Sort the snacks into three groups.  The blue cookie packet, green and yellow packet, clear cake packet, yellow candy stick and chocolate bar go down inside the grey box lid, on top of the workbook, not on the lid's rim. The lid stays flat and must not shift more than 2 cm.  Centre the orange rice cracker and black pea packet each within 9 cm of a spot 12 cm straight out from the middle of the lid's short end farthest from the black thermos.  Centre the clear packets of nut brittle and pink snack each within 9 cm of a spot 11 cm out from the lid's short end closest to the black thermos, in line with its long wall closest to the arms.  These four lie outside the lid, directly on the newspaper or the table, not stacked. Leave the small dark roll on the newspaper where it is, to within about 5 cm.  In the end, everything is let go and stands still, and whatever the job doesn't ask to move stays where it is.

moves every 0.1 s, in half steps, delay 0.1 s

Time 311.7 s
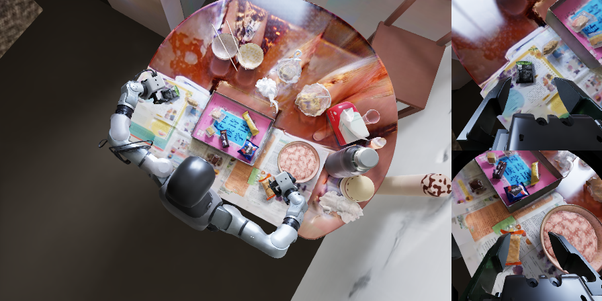C582 R553808266470572562587493549063e542746210 L438804354549584523538503408072e410751300

R502524464
R502522464499502503500
R498524466
R498524466498502504500
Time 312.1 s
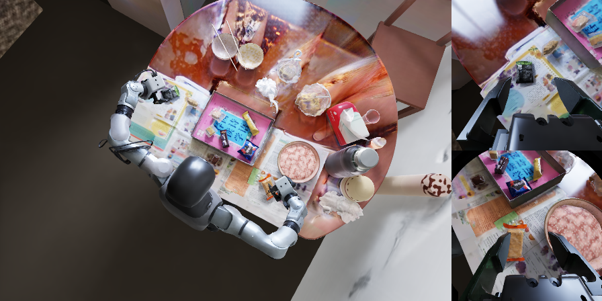C582 R553811261469572563587494549063e542746210 L438804354549584523538503408072e410751300

R498524466
R500522469
R499520470498502504500
R499520470
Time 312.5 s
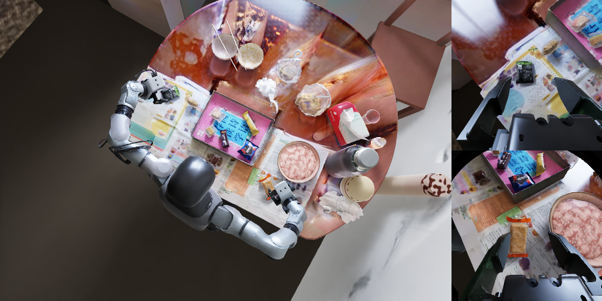C582 R552813258468571563587495550063e542747209 L438804354549584523538503408072e410751300

R499520470498504504500
R500518472496504505500
R500518472495504503500
R499516475
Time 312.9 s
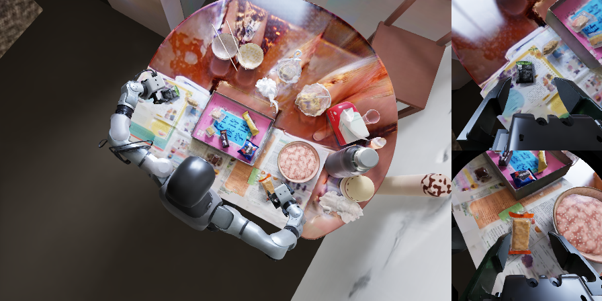C582 R552815255468570563587496549063e542749209 L438804354549584523538503408072e410751300

R499516475
R500516477498502504500
R499516475
R498514478
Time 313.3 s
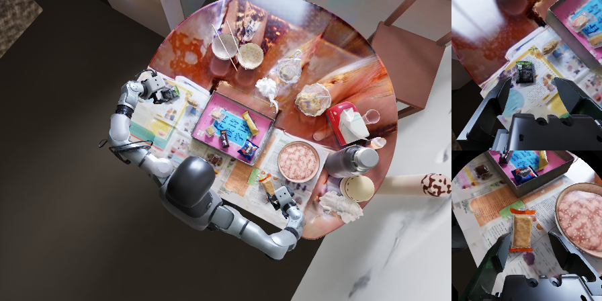C582 R552817253467570564587496549063e543750209 L438804354549584523538503408072e410751300

R498512478495504503500
R498514480495504503500
R499514479495504503500
R499514479
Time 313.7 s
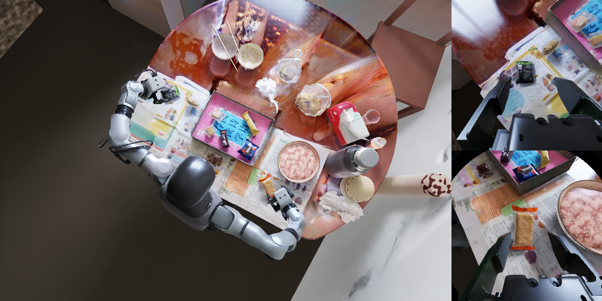C582 R552818252467570564587497549063e543750208 L438804354549584523538503408072e410751300

R498514478
R498512478
R498512478
R498514478
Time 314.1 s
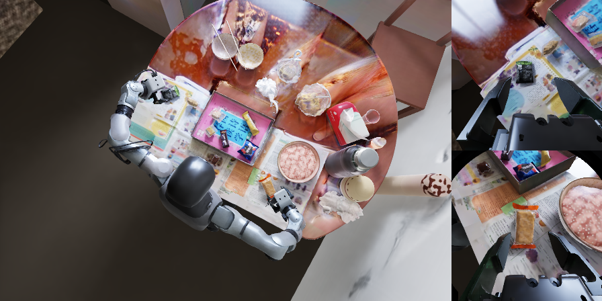C582 R552818251467570564587497549063e543751208 L438804354549584523538503408072e410751300

R497514479
R498514478
R497512479
R498512480
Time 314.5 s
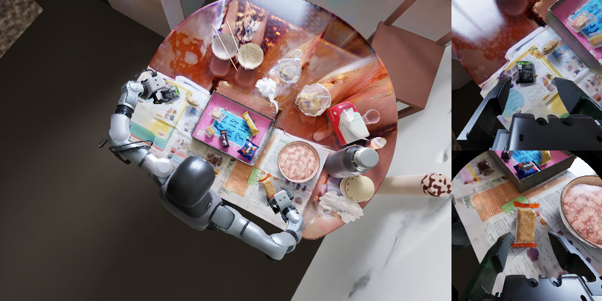C582 R552819250467569564587497549063e543752208 L438804354549584523538503408072e410751300

R499510482
R500510484
R498510485
R498508485
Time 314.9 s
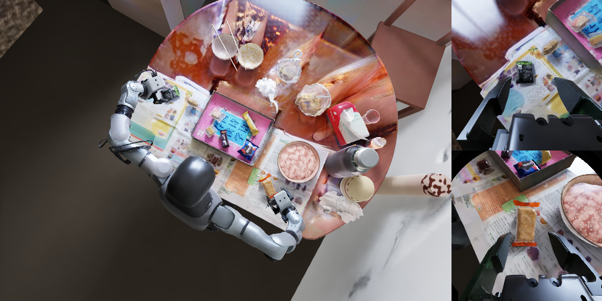C582 R552819249467570564587497549063e543752208 L438804354549584523538503408072e410751300

R497506488
R499504491
R500502496
hold
